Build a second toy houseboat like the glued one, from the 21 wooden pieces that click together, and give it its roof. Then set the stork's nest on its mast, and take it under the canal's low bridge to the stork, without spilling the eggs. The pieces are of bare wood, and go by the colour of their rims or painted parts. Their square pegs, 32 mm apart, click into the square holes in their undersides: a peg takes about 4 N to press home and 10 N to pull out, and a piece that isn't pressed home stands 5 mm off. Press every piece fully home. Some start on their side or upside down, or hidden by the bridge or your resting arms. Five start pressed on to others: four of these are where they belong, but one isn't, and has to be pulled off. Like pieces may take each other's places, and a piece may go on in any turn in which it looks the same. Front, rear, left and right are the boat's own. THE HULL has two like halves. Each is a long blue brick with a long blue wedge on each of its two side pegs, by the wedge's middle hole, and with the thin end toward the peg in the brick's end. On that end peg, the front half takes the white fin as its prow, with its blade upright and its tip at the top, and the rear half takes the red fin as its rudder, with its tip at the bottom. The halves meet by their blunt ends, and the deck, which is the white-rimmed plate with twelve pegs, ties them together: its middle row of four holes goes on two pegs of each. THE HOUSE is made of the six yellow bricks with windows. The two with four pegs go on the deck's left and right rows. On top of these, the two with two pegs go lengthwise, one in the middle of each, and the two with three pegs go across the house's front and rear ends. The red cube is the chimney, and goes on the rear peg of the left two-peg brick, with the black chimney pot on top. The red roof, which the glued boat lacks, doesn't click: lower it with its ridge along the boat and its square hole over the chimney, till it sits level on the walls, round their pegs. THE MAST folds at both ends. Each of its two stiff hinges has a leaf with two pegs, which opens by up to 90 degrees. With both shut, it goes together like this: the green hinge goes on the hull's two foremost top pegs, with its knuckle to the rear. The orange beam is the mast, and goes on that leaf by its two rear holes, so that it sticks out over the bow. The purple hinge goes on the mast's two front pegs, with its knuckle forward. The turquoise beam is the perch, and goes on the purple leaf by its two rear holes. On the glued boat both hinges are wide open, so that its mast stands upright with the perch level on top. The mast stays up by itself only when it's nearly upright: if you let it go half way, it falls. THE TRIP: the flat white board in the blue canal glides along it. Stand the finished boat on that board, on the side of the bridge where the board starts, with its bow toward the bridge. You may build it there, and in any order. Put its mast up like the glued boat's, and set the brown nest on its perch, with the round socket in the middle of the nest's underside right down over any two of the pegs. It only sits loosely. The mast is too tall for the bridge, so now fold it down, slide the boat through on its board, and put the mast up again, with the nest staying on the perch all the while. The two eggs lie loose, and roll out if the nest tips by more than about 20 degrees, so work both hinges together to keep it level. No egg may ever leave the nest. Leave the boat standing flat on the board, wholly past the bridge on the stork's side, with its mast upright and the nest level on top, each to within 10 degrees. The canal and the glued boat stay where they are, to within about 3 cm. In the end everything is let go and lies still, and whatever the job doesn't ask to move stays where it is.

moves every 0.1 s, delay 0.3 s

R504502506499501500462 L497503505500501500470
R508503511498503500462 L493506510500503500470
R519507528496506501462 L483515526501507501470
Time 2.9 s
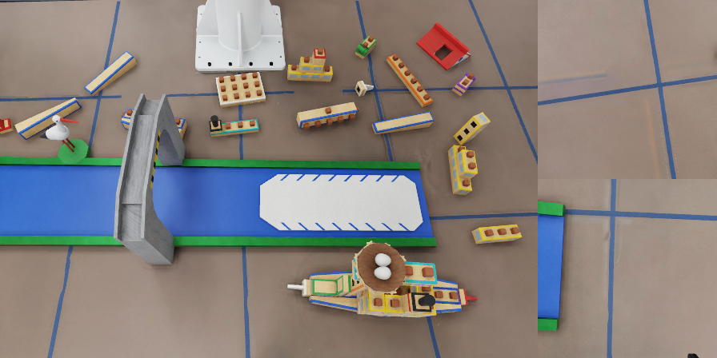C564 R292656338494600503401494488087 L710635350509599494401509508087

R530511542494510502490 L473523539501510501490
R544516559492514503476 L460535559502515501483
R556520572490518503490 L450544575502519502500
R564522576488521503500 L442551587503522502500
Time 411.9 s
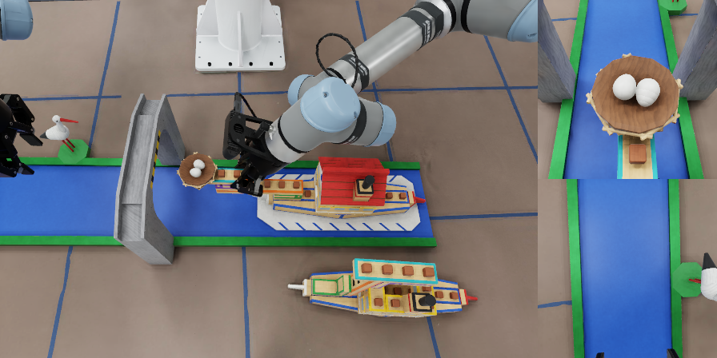C564 R400646325501600501499499600057 L492669328451587500500500600032

L500500500500500500506
L503494500
L506489500
L514473500
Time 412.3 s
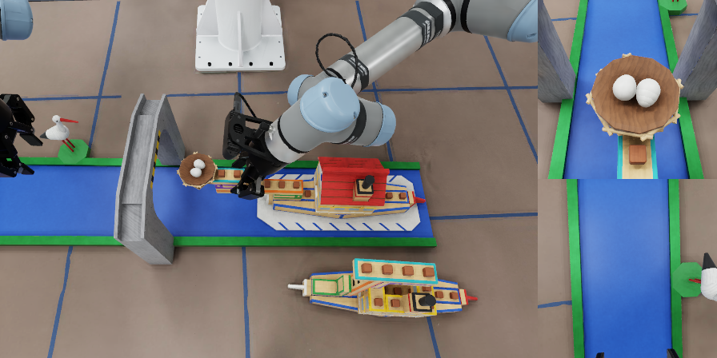C564 R400646325501600501499499600057 L492669328452587500500500600058

L522459499
L525444498
L526432499500499501500
L533419499
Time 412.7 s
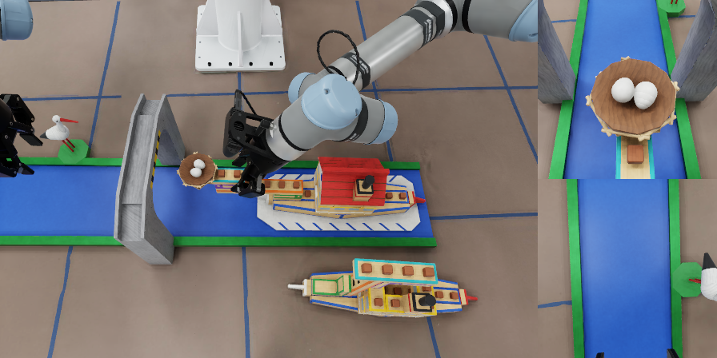C564 R400646325501600501499499600057 L493666329451587500500500600058

L539408499500500502500
L562418499500500504500
L582431498500500505500
L602453498500500506500
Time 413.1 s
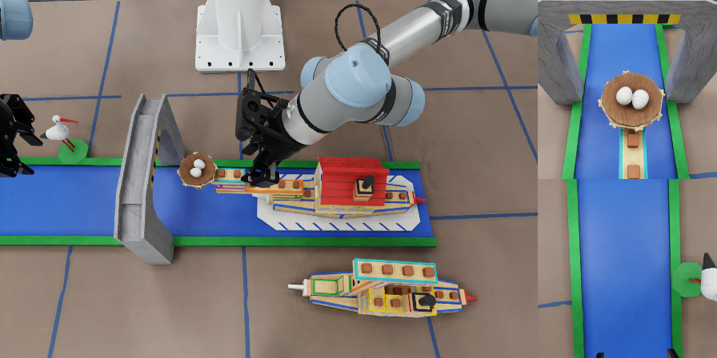C564 R400646325501600501499499600057 L500649328451587500500500600058

L616471498500500507500
L624483499500500508500
L628491499500500508500
L630498499500500508500
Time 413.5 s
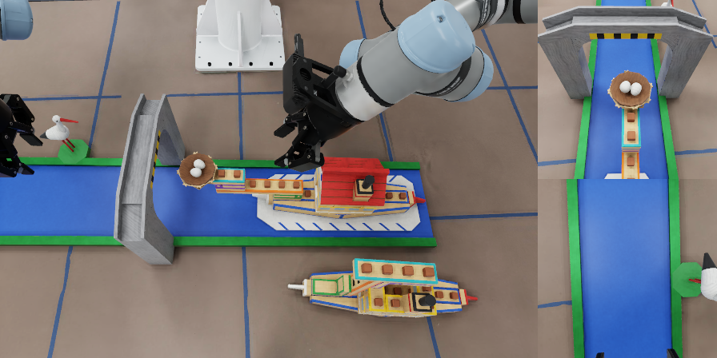C564 R400646325501600501499499600057 L516634328448585500500500600058

L631504499500500508500
L620528499500500507500
L609551500500500506500
L584578500500500505500
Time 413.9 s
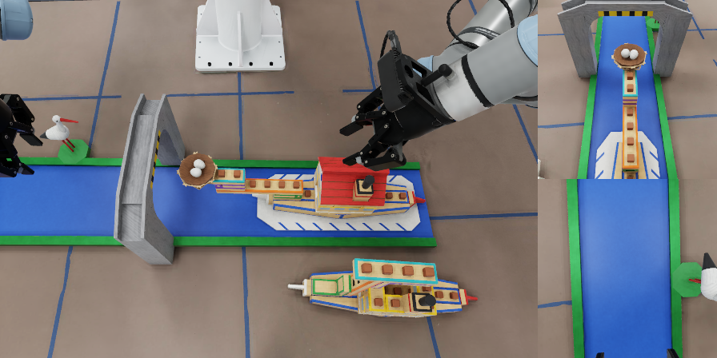C564 R400646325501600501499499600057 L545632328442582500500500600058

L564598501500500503500
L542605501
L526607502
L507595502
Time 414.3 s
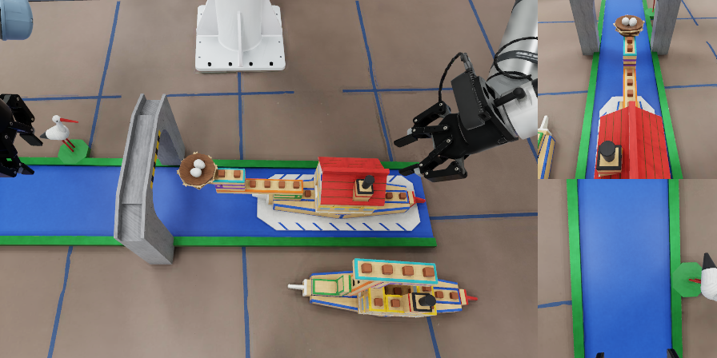C564 R400646325501600501499499600057 L571642328438578500500500600058

L491582502
L484563502
L481547502
L486530502
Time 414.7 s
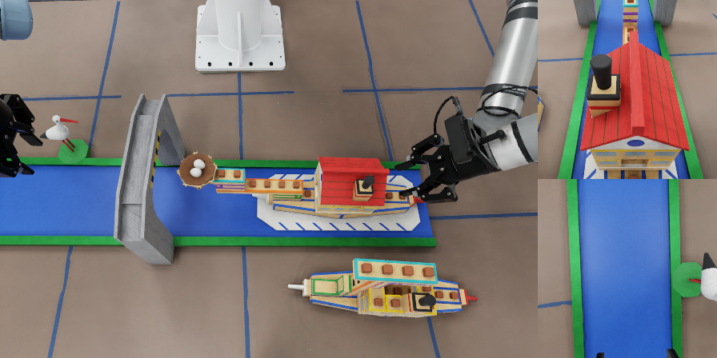C564 R400646325501600501499499600057 L579667328437578500500500600058

L490517501
L495509501
L497504500
L499502500
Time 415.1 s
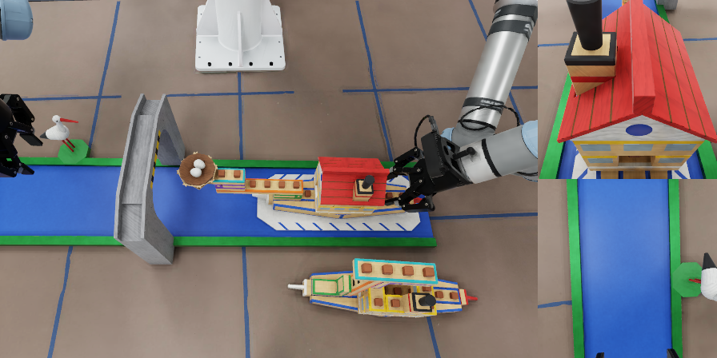C564 R400646325501600501499499600057 L575680328437578500500500600058

hold
hold
hold
L499500500
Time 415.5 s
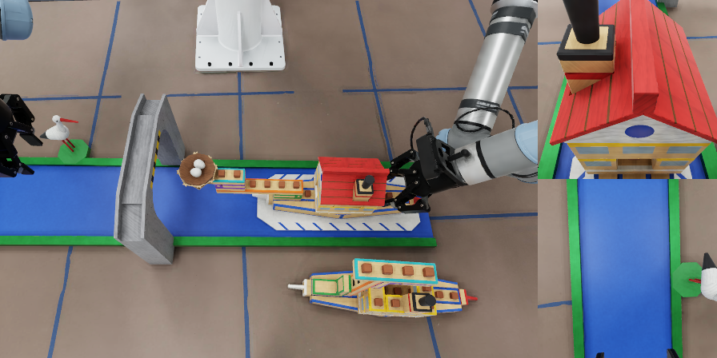C564 R400646325501600501499499600057 L574681328437578500500500600058

L498500500
L494499500
L491499500
L487499500
L484499499
L472499500
L460499500
L443500500
L429500500
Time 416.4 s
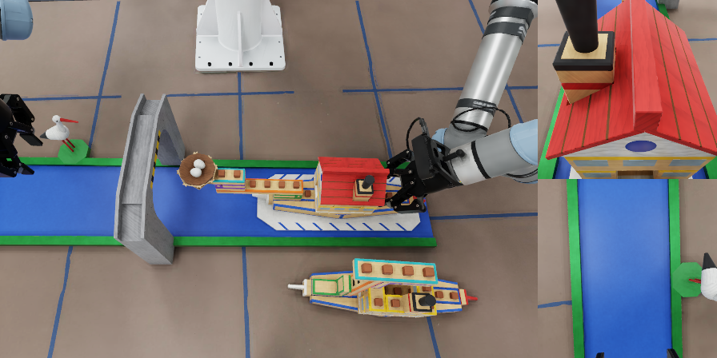C564 R400646325501600501499499600057 L571681328437578500500500600058

L419500500
L413499501
L410499501
L409499501
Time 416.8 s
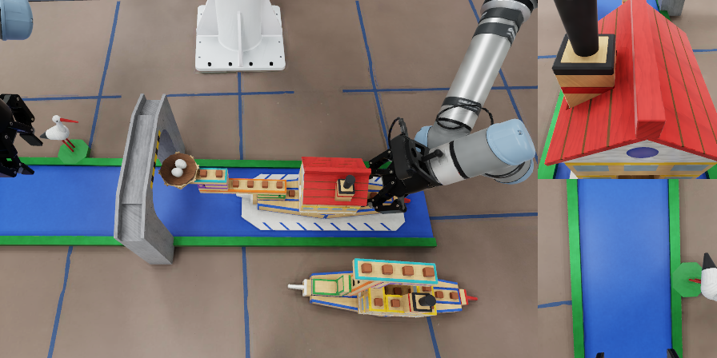C564 R400646325501600501499499600057 L559682328437578500500500600058

L409499501
L408499501
L408499501
L409500501
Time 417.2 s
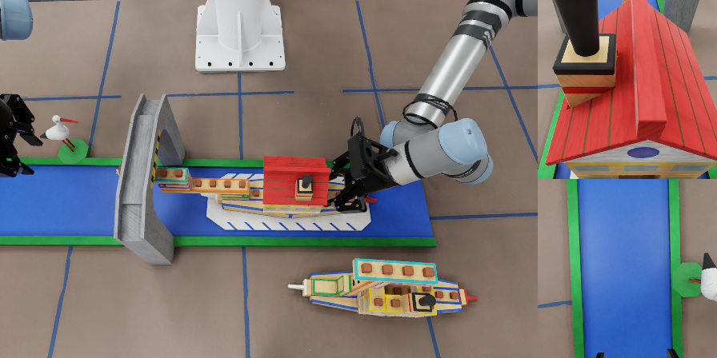C564 R400646325501600501499499600057 L538682327437578500500500600058

L409500501
L409500501
L409500501
L409500501
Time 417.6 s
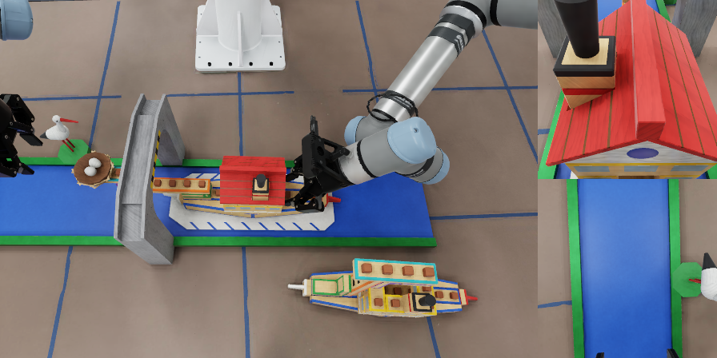C564 R400646325501600501499499600057 L517682327437578500500500600058

L411500501
L413499501
L428499501
L442499501
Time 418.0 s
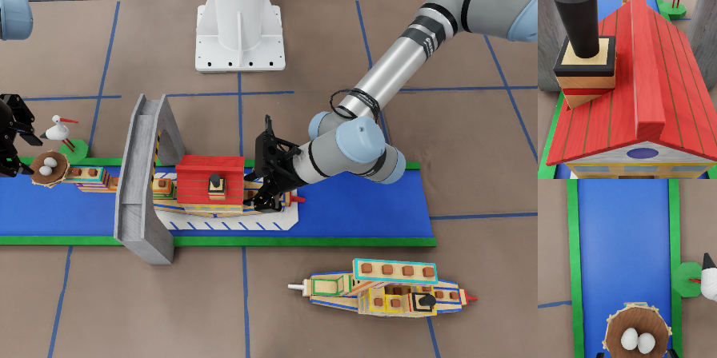C564 R400646325501600501499499600057 L495682327437578500500500600058

L461499501
L477500501
L487500501
L494500500
